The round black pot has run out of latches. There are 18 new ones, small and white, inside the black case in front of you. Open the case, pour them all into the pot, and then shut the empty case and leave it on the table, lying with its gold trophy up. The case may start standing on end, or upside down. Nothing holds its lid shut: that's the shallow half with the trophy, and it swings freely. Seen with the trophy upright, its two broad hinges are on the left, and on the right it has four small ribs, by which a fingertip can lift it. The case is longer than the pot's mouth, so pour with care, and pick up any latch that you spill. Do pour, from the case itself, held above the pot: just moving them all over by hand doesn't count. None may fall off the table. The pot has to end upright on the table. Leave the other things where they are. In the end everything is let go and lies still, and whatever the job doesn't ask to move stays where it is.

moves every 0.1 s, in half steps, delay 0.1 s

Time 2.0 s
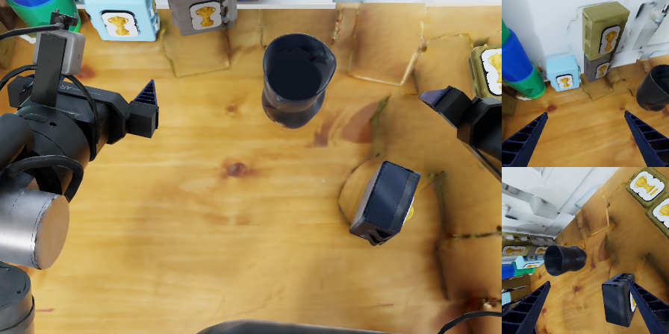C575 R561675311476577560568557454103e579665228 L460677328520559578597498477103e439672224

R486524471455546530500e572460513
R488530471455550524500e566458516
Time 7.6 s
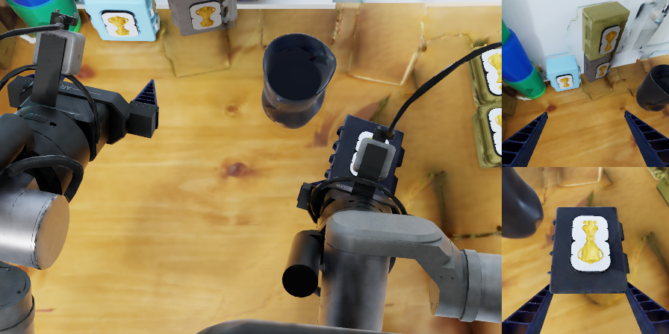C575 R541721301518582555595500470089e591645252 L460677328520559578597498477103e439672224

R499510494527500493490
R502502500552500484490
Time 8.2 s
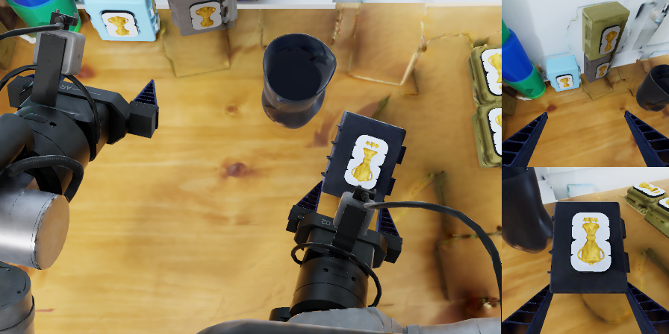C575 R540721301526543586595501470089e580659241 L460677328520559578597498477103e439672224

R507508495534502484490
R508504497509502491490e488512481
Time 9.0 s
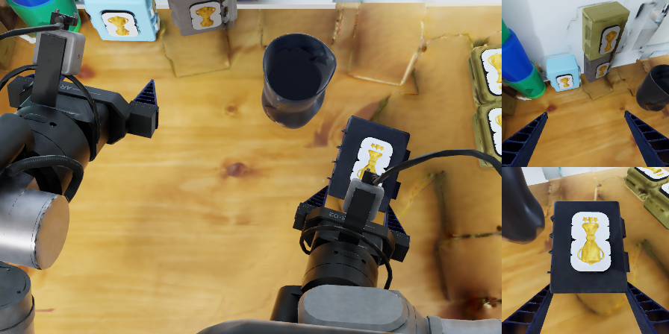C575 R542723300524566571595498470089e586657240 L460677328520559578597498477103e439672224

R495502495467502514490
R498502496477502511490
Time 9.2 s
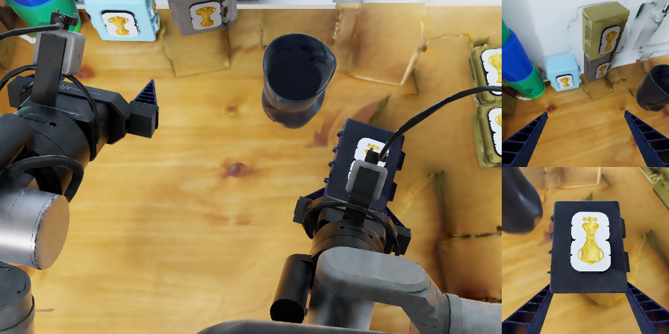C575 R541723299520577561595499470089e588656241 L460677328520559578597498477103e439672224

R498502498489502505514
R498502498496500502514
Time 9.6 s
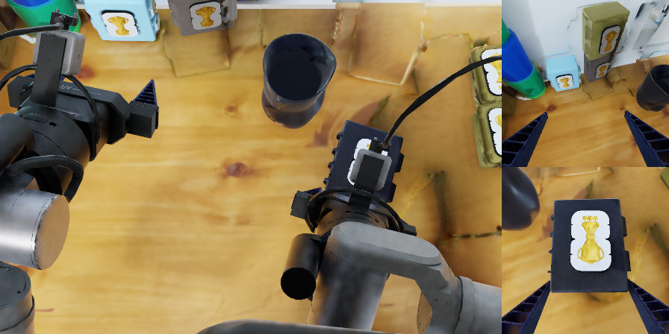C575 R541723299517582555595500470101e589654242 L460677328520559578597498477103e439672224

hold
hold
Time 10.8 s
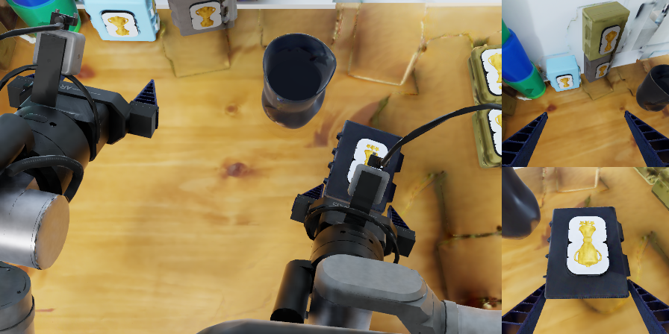C575 R542725301522570568595500469102e588657238 L460677328520559578597498477103e439672224

R514520512
R514494516
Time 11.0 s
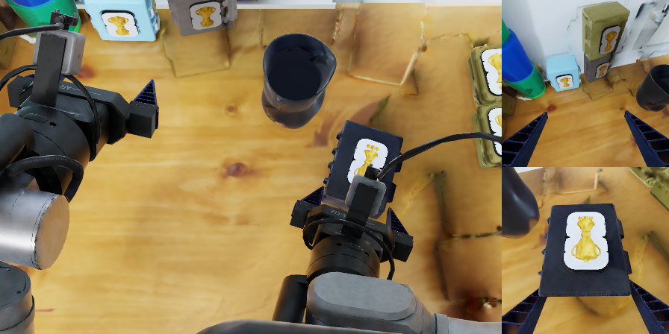C575 R543728301523567571595500469102e587659237 L460677328520559578597498477103e439672224

R511476511
R504458503
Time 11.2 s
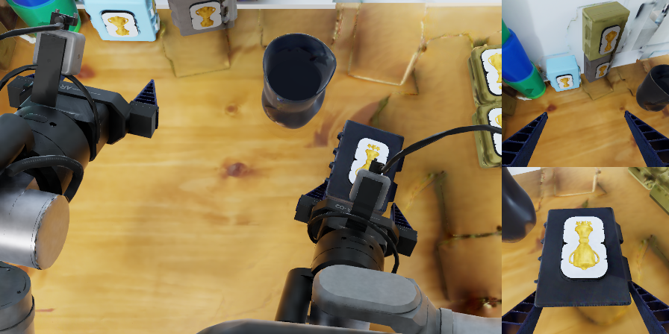C575 R544727302523567571595500469102e588658238 L460677328520559578597498477103e439672224

R502448502e513496494
R506442501e517496492
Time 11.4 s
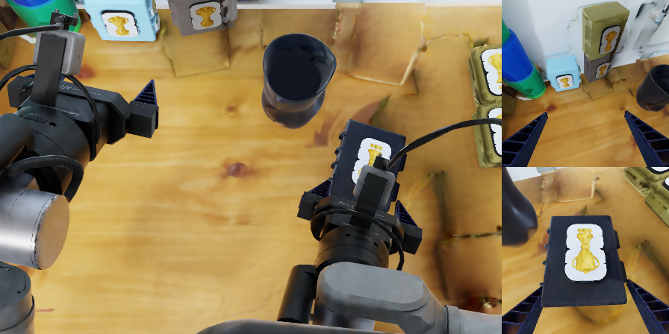C575 R545722303524567571595499469102e589657238 L460677328520559578597498477103e439672224

R514446496
R521450493
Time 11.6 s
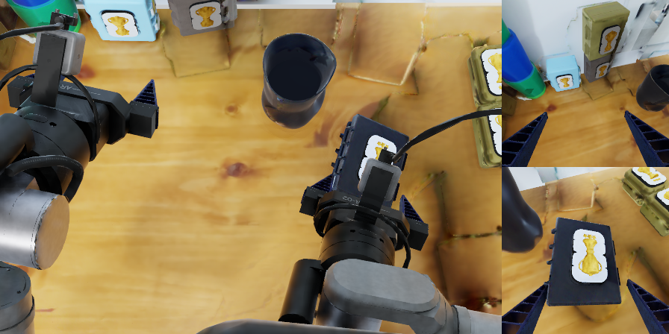C575 R546716303524567571595500469102e591656237 L460677328520559578597498477103e439672224

R522452495
R530456494
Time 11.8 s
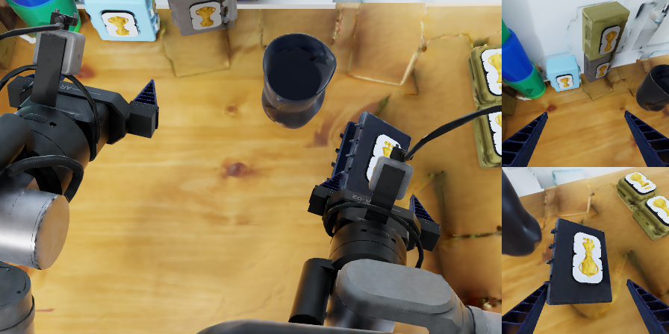C575 R548711302524567570595500469102e594654237 L460677328520559578597498477103e439672224

R534460494e534486478
R535468492500500500489e533488474
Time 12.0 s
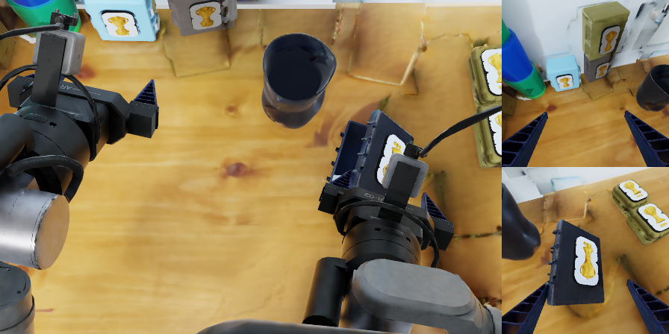C575 R551707301523567571595500469102e597652237 L460677328520559578597498477103e439672224

R535476488500500502489
R533492486501508508476
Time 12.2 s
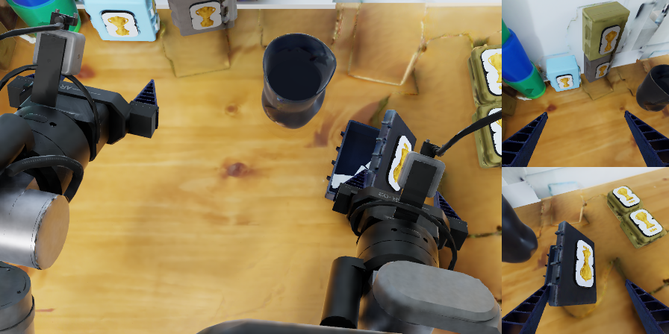C575 R555704301523567571595500469095e600651234 L460677328520559578597498477103e439672224

R529506486504514516481
R516526480507518521473
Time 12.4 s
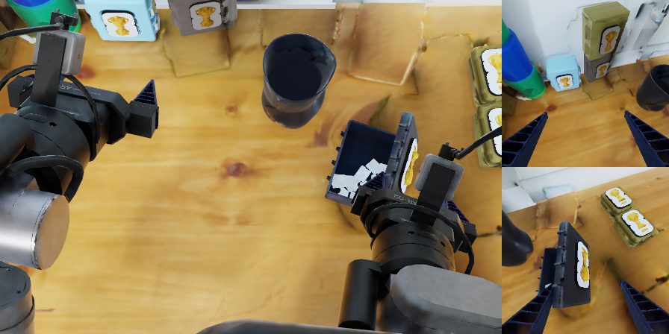C575 R558703300523567571594504465080e603650231 L460677328520559578597498477103e439672224

R509538475507522523482
R521550475505524526488e508514437
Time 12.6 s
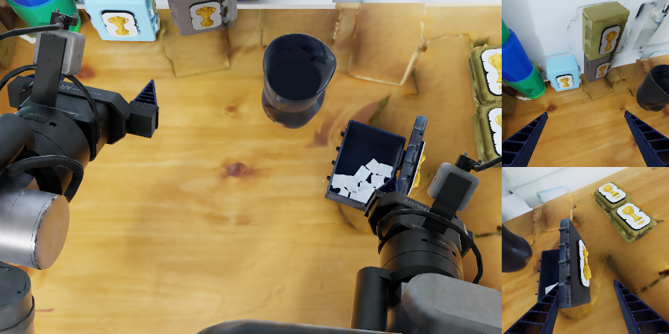C575 R560706298523566571590513459063e605650227 L460677328520559578597498477103e439672224

R538552481507524525500e518502431
R543554489507524523504
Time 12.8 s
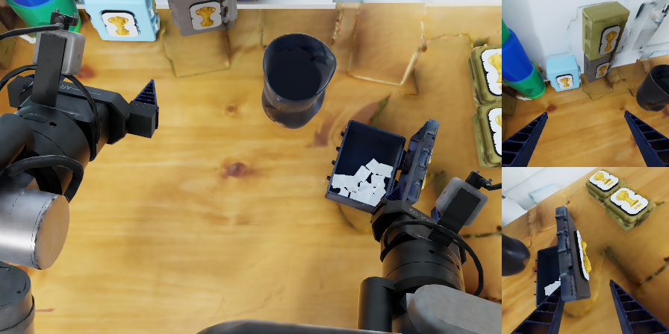C575 R562710296522567571585523452056e605651221 L460677328520559578597498477103e439672224

R530554494507524523505
R516544496507524523510
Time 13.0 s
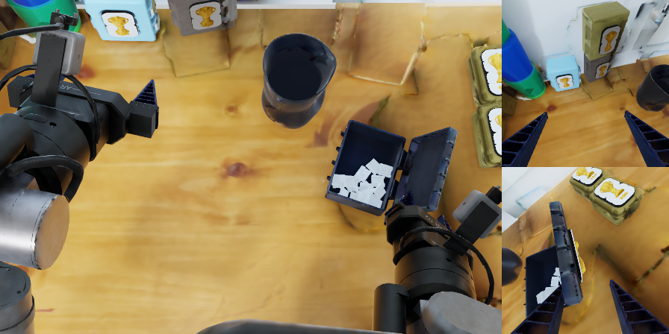C575 R566716295523567571578532446059e607651216 L460677328520559578597498477103e439672224

R507538491507524525507
R497504476507526527508
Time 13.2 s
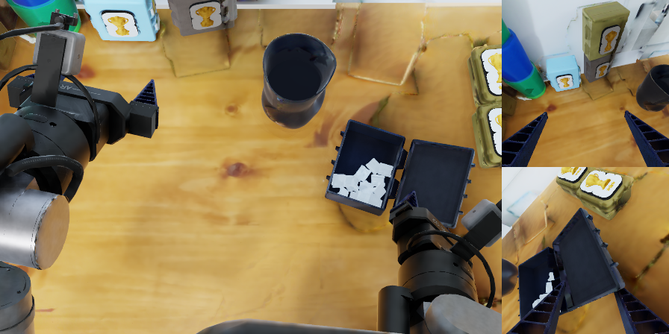C575 R567720295523567571569540440065e606652213 L460677328520559578597498477103e439672224

R493478461507526525505
R485460476495522527490
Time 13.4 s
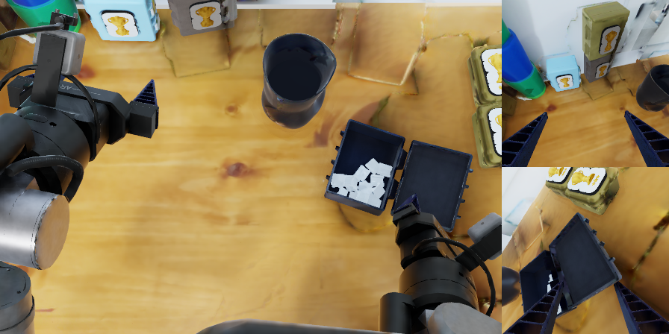C575 R567719293524567571559548435069e606653209 L460677328520559578597498477103e439672224

R487456492483518526488e503498506
R490446517483518526480e501498526
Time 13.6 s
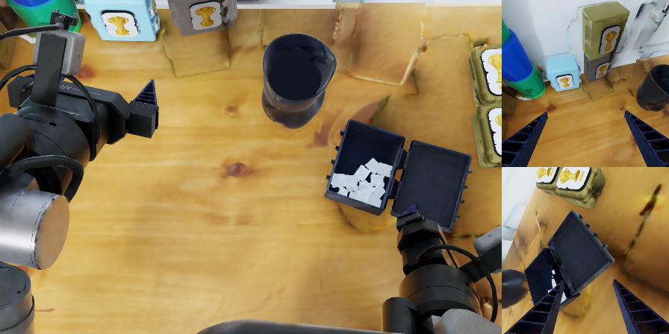C575 R565716289522572565549549428063e606653208 L460677328520559578597498477103e439672224

R488454518483520526487
R490466531485518526488
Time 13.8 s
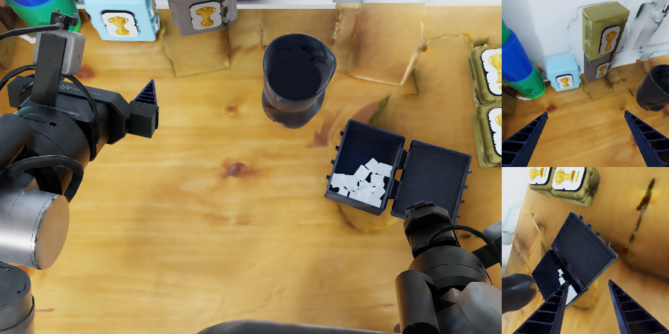C575 R564712290519579558539548422051e606653211 L460677328520559578597498477103e439672224

R490482535483518526494
R495496545481520525494
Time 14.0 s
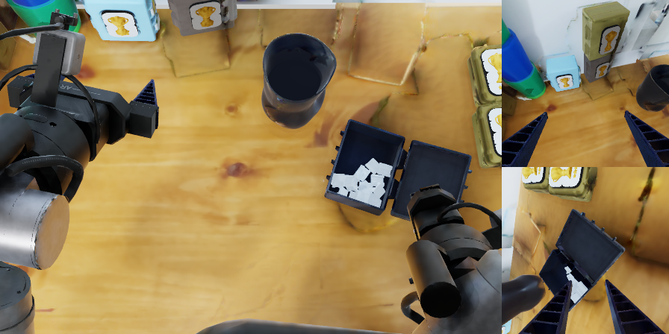C575 R563709293514584552530546416044e605653215 L460677328520559578597498477103e439672224

R494504551481520525500
R496510553481520525495
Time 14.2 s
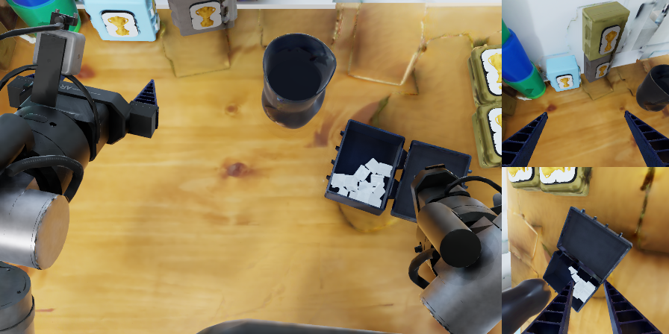C575 R562710297510589544520542411041e604653221 L460677328520559578597498477103e439672224

R496512551481520525500
R494512551481520526495
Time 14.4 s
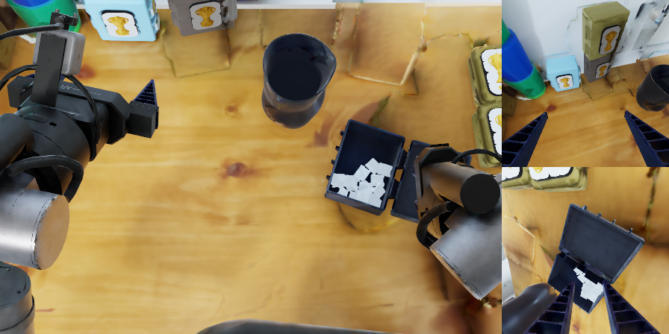C575 R561711302504593537510536407038e602653226 L460677328520559578597498477103e439672224

R492512551481520526500
R494514551481520525495
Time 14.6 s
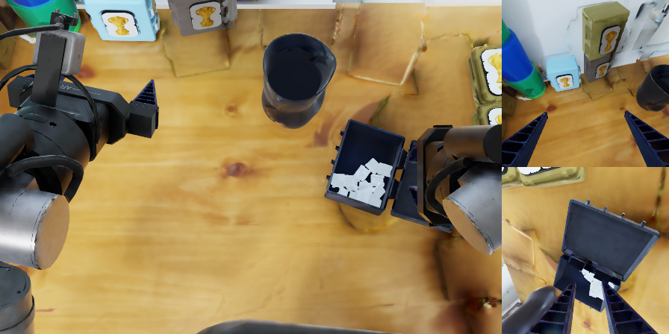C575 R560712306497595530501530405035e599653231 L460677328520559578597498477103e439672224

R492514549479520525500
R498508531488512516500
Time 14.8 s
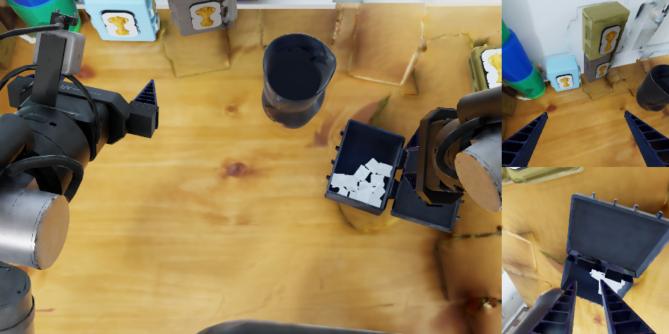C575 R559714311490597523492522403032e597653236 L460677328520559578597498477103e439672224

R497506529490510513500
R493508527488512516500
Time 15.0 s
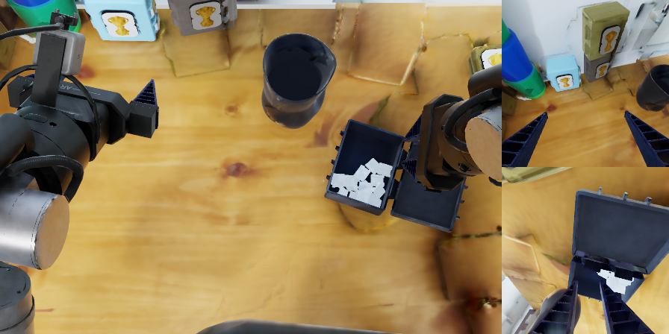C575 R559714314486597519487517402031e595652240 L460677328520559578597498477103e439672224

R494506533488514516500
R498506518493508509500
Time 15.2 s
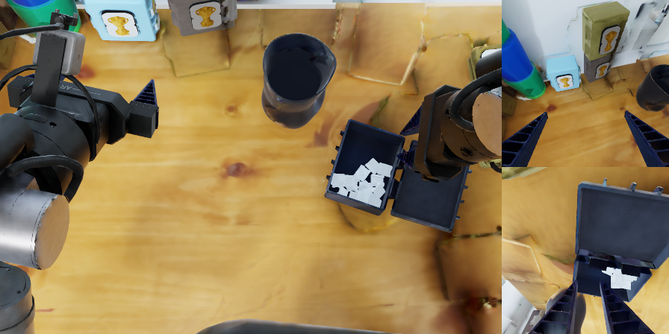C575 R558715317481597515482512402031e593651243 L460677328520559578597498477103e439672224

R498504514495506507494
R496504515493506509494
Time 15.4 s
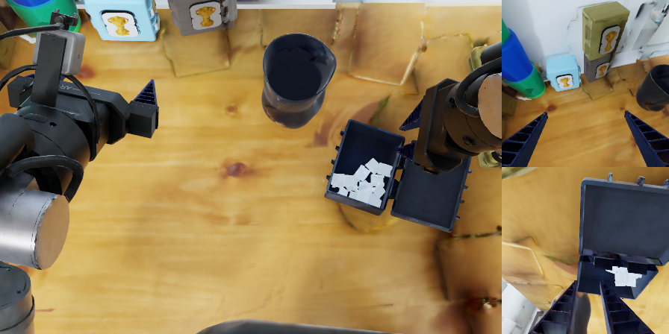C575 R558716319478597513479509403030e591650246 L460677328520559578597498477103e439672224

R496504517495506509500
R498504514495506507500
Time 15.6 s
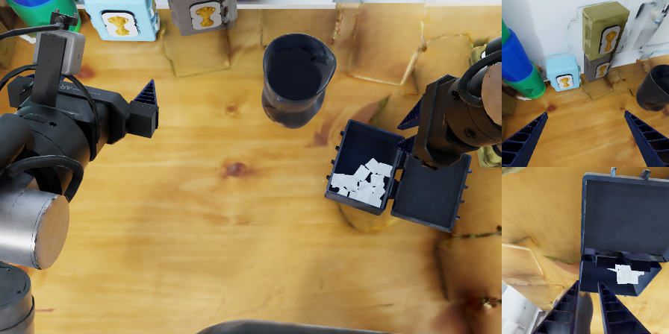C575 R557716320476596512477506403026e590649248 L460677328520559578597498477103e439672224

R496504513495506507500
R496502513495504507500
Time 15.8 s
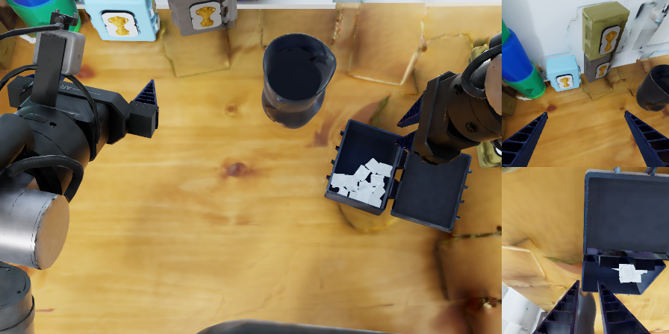C575 R557716321474596510475503403026e589649250 L460677328520559578597498477103e439672224

R497504512495504507500
R499502510497504504500
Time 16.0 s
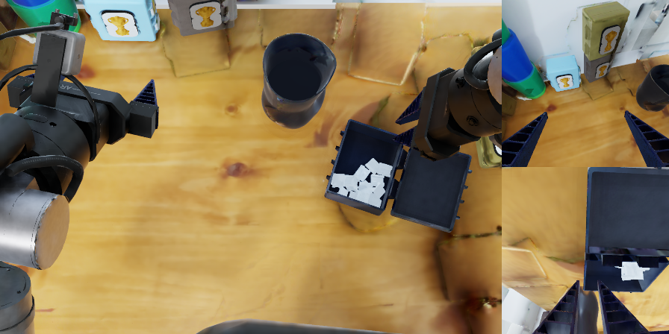C575 R557717322471595509474501403026e588648251 L460677328520559578597498477103e439672224

R499502504
hold
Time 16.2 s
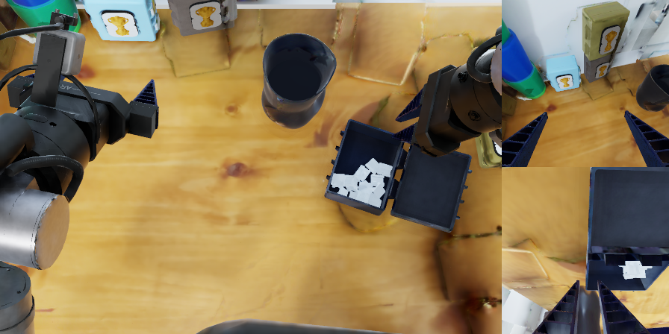C575 R557717323470595508473499404026e587647253 L460677328520559578597498477103e439672224

hold
hold
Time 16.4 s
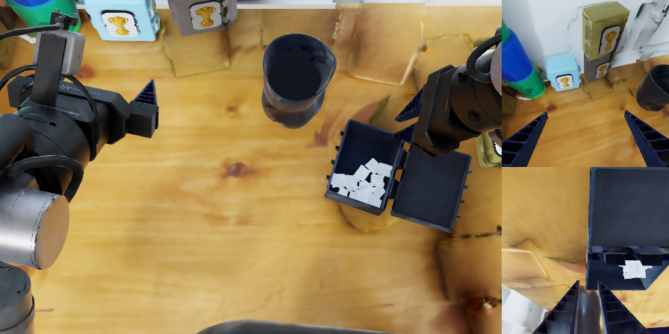C575 R557717323470595508473500404026e587647253 L460677328520559578597498477103e439672224

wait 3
R494528503500506500494
R491556505502510500494
R492556497500506500494
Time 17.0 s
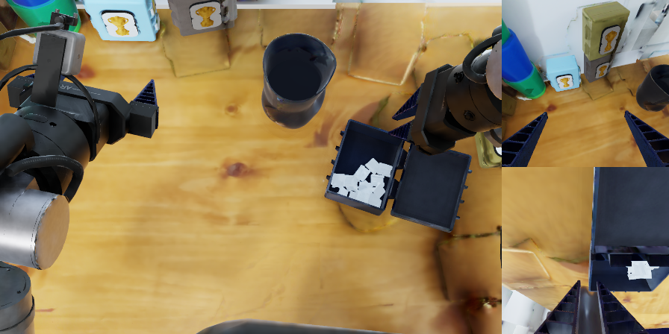C575 R555720325470595510470501405022e586648252 L460677328520559578597498477103e439672224

R494540497
R498518500498500500480
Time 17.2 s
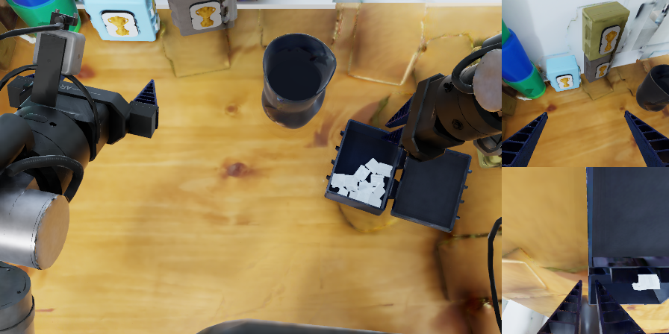C575 R555725324470595511468501405019e584649252 L460677328520559578597498477103e439672224

R500506500498500500481
R500498502500500500493
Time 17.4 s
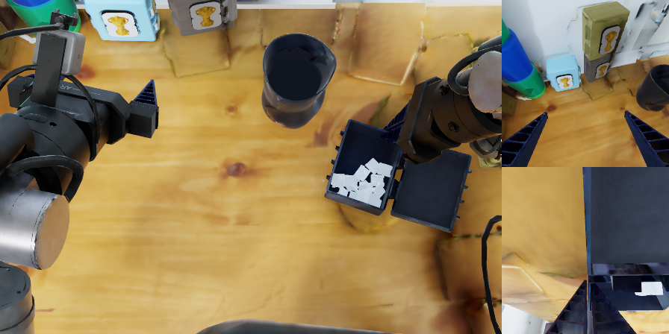C575 R554727324470595510468500405005e583649252 L460677328520559578597498477103e439672224

hold
hold
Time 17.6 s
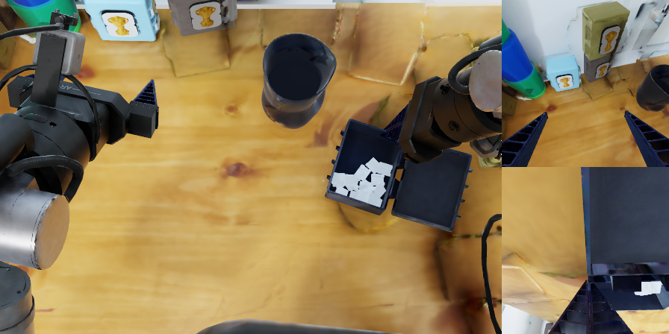C575 R554727324470595510468500405003e584649252 L460677328520559578597498477103e439672224

hold
R502456500506500497497
R502412500513500494497
R497392508519494494497
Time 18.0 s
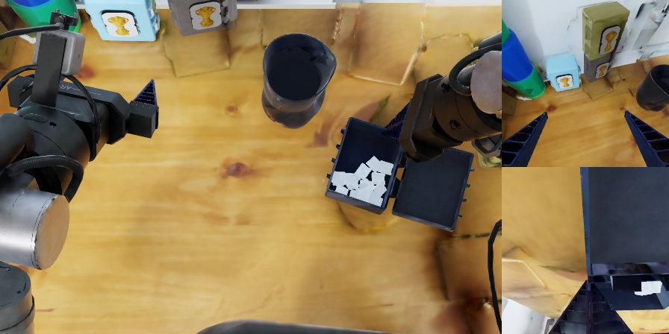C575 R554721324471595512468502405003e586650251 L460677328520559578597498477103e439672224

R489396507520490496497
R480402515522484497497
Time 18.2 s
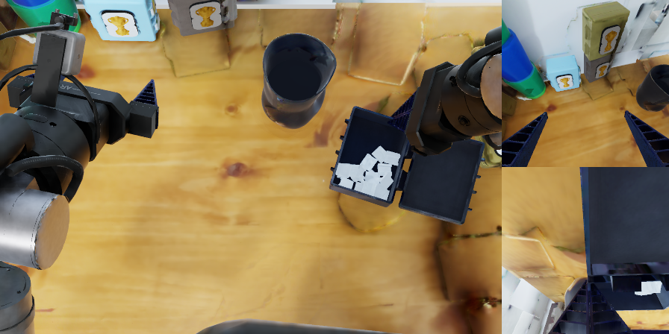C575 R554710325473595518470509405003e589649248 L460677328520559578597498477103e439672224

R472410520522478497497
R465412524524474497497
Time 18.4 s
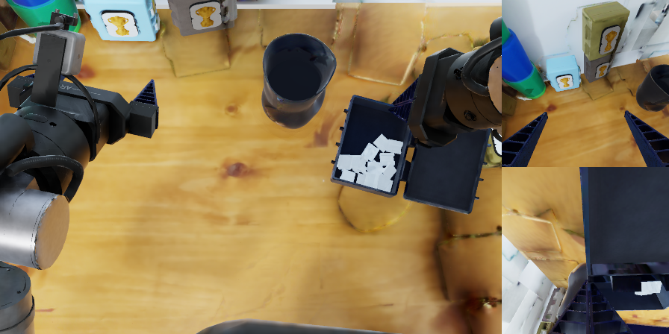C575 R551701326473593523476517404003e591648248 L460677328520559578597498477103e439672224

R461410527526472497497
R461412527526472495497
